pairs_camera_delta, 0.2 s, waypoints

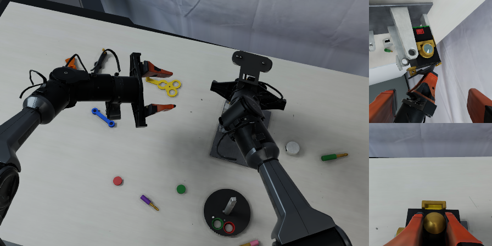R 154 -87 835, 23 -35 91, 95 28 -13, 20. L -40 -73 806, 87 -2 48, -10 -99 14, 68. Camera 895, 0 -42 -91

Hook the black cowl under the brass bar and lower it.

R: position x=-2 y=+4 z=+1 rotation rx=+5.3 ry=+1.7 rz=-0.8 grip=-20 | L: rotation rx=+0.0 ry=+0.1 rz=-0.1 grip=+1
